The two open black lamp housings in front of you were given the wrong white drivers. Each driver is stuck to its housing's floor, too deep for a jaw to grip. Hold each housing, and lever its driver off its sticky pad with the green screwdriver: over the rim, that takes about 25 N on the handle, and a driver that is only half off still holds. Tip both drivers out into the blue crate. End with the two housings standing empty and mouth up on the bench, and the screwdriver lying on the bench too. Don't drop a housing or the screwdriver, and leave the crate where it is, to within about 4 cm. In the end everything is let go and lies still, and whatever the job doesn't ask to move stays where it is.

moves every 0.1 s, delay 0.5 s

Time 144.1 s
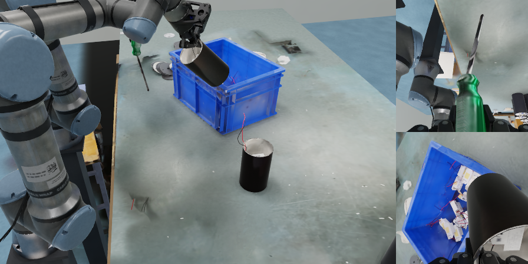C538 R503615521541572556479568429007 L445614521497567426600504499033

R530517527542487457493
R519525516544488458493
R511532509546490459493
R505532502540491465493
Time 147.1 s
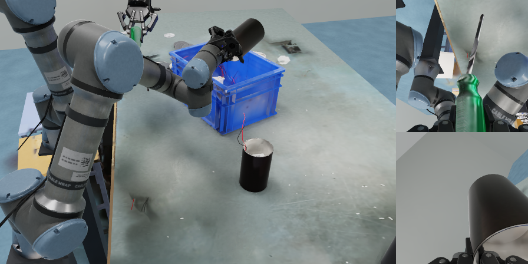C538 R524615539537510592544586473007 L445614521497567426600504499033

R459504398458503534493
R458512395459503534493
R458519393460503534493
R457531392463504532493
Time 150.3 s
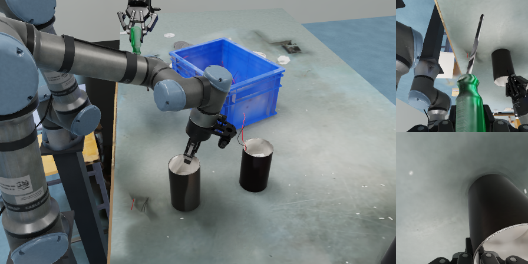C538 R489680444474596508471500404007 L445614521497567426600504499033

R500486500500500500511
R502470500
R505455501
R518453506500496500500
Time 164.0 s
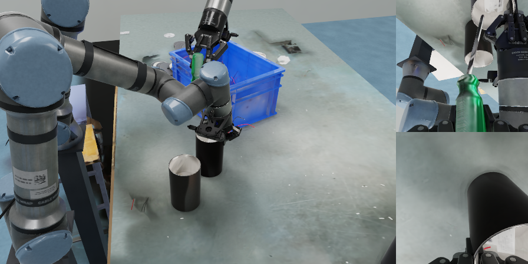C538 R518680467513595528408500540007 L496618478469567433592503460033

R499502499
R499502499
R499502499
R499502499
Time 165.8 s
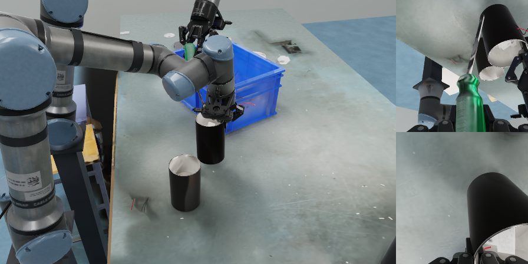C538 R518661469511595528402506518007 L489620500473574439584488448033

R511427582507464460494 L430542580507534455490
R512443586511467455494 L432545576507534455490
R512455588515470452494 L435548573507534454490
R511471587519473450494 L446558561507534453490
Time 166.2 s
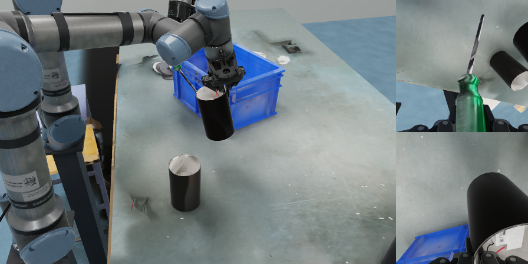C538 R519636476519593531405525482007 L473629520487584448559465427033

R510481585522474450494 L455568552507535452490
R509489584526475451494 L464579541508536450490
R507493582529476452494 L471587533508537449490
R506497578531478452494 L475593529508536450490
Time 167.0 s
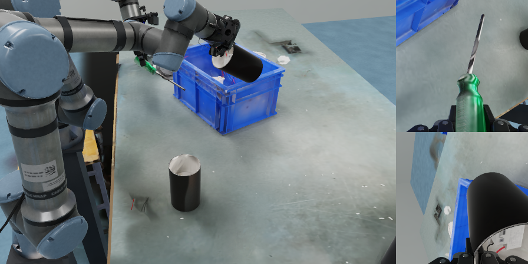C538 R526614519553549569472587459007 L443657554529583453472460413033

R497524520543490453494 L479585521503516476490
R496524509537492460494 L484571515502511484490
R495523502531494468494 L489560510502507489490
R495517499521496479494 L494545506501504494490
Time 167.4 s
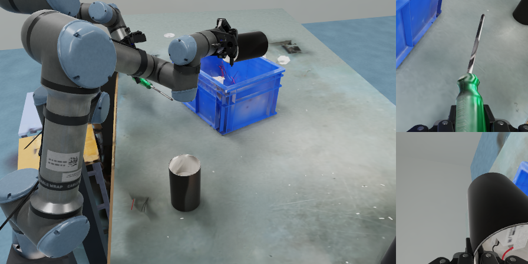C538 R528614535552513584507598480007 L438677560543574448440480422033

R496511498513498487494 L496535503501502497490
R498506498507499493494 L498524502
R499502499503499496494 L499516501
L499509501
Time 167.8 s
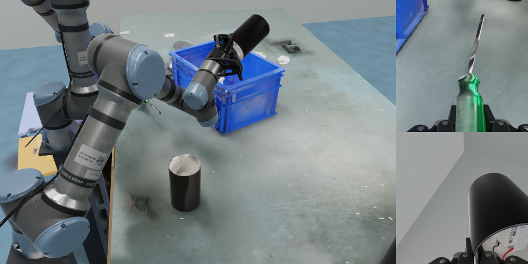C538 R528618543539461584546587519007 L433700566550565442426497433033

L500505500
L500502500
hold
hold
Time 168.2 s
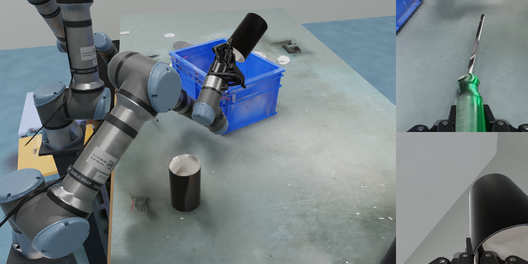C538 R527621542533449579554579529007 L432708567551564442425500434033

hold
hold
R500497499495500505494 L500500500500500500527
R500494499491500509494 L500500500500500500527
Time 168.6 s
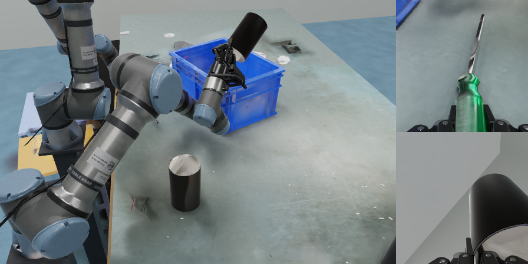C538 R527621542531448579555578529007 L432709567551564442425500434033

R500486497480500519494 L500499500500500500527
R500480496471500528494 L500499500500500500527
R499478489463501534494 L498492502500500500525
R497478482459501538494 L497485504500500500509
R493483467457501540494 L493470509
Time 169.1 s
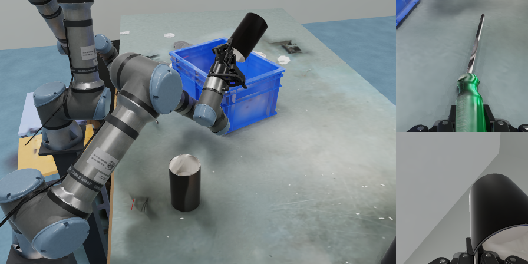C538 R527621542532450580554580528007 L432709567551564442425500434033

R490489453457500540494 L490458512
R487494440458500539494 L489446514
R485497431460500538494 L488438514
R483498426461500537494 L489426513
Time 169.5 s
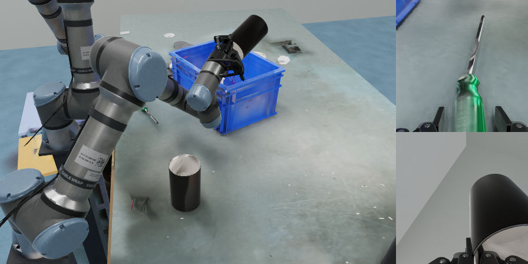C538 R528616542541480589533594505007 L432708567551564442425500434060

R482498423462500536494 L489416512
R482499421462500536494 L490408511
R482501420462500536494 L491403510
R481513417462500536494 L492412508
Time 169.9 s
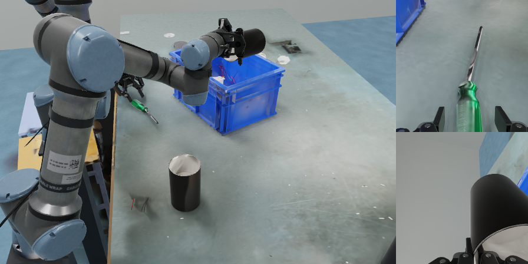C538 R527613532540526588502596471007 L430698569551564442425500434060

R480524413462500536494 L494423506
R480543413464500535494 L496446503
R481559416465500533494 L497466502
R484578430468500530494 L498481501
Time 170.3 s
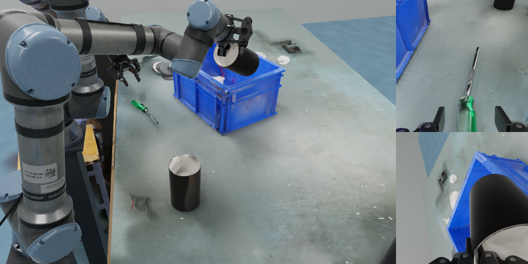C538 R525613517529558576479582446007 L428681572551564442425500434060

R487591443470500528494 L499491501
R490602459474500524494 L499496501
R493609471478500521494 L500498500
R495608480482500516494
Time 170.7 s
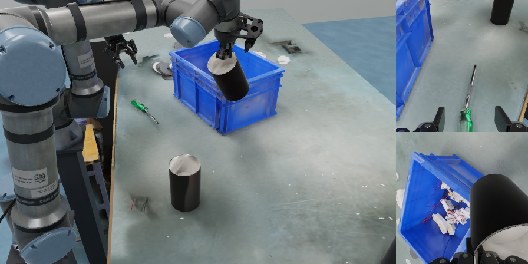C538 R521619497508584553459552425007 L426662574551564442425500434060

R496605486486500511494
R497593490489500507494
R498580493492500503494
R498563495494500501494
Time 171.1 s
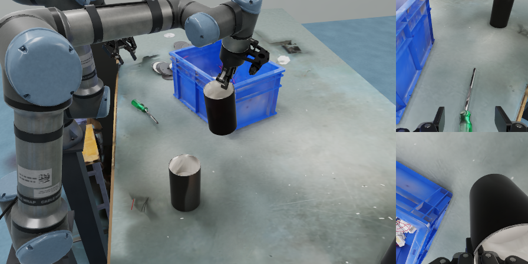C538 R518643482485595528450517415006 L426659574551564442425500434060

R499549496496500500494
R499534498
R499523499
R499515500
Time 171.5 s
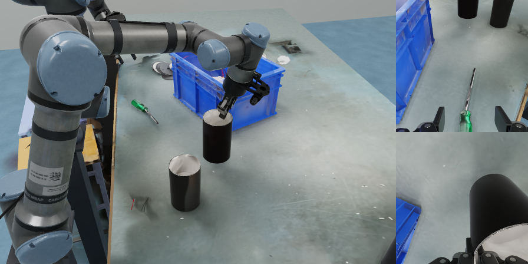C538 R517664479477596518449504414006 L426659574551564442425500434060

R499509500
R500505500
R500503500
R500502500
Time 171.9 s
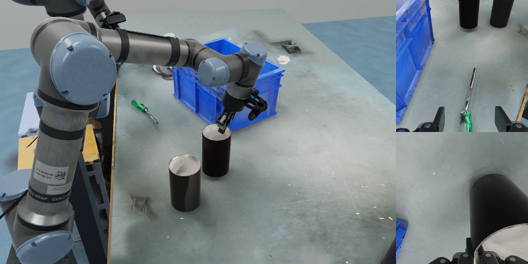C538 R517678478476596515449501414006 L426659574551564442425500434060

hold
hold
R499501500499500500536
R499501500499500500536
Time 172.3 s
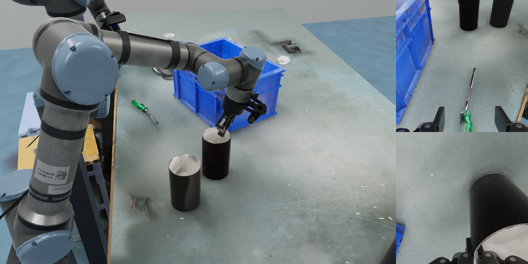C538 R517680478477596514449500414006 L426659574551564442425500434060

R499502500499500500536
R499502500500500500536
R500494500500500500525
R500486499500500500511
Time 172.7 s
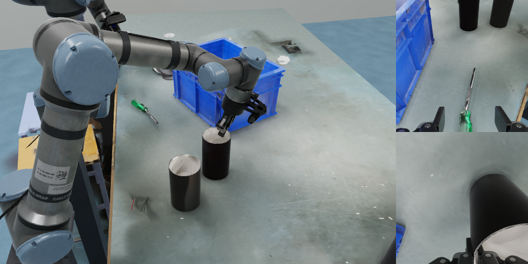C538 R517680478477596514449500414006 L426659574551564442425500434060

R501468499
R501452499
R501436500
R501425500
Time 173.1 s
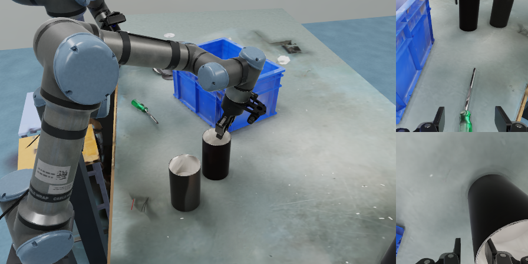C538 R517680478477596514449500414042 L426659574551564442425500434060

R501417500
R500413500
R500423499
R499435499
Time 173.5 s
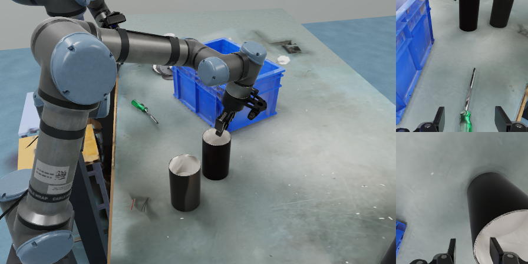C538 R517675478476596513449499414042 L426659574551564442425500434060

R499454499
R499471499
R499483499
R500490499
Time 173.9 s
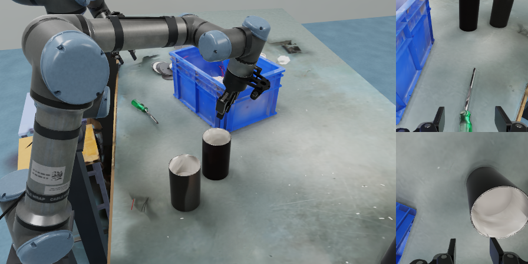C538 R517654478476596513449499414042 L426659574551564442425500434060

R500494500
R500495500
R500496500
R500497500
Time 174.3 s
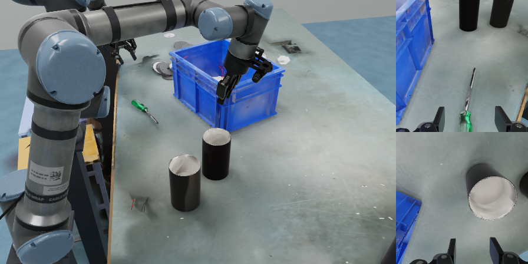C538 R517644478476596513449499414042 L426659574551564442425500434060

hold
hold
hold
hold
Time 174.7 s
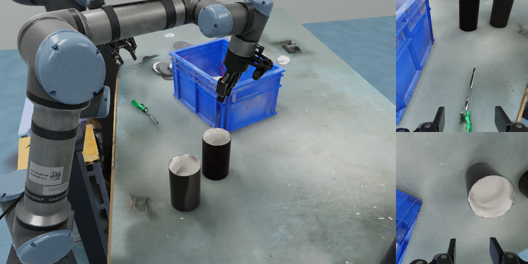C538 R517643478476596513449499414042 L426659574551564442425500434060

hold
hold
hold
hold
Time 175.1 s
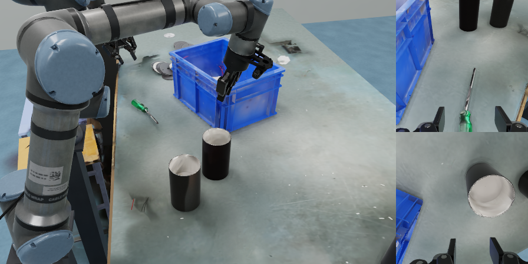C538 R517642478477596514449500414042 L426659574551564442425500434060

hold
hold
hold
hold
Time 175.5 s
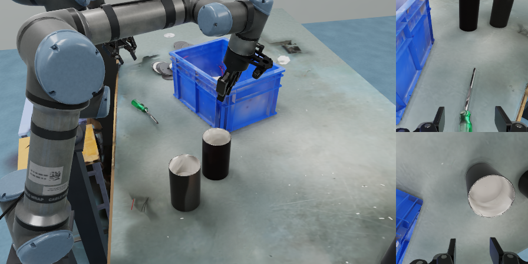C538 R517642478477596514449500414042 L426659574551564442425500434060

hold
hold
hold
hold
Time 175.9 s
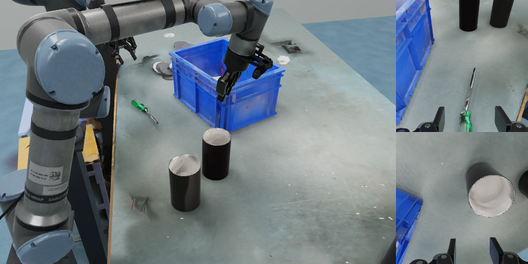C538 R517643478477596514449500414042 L426659574551564442425500434060

done
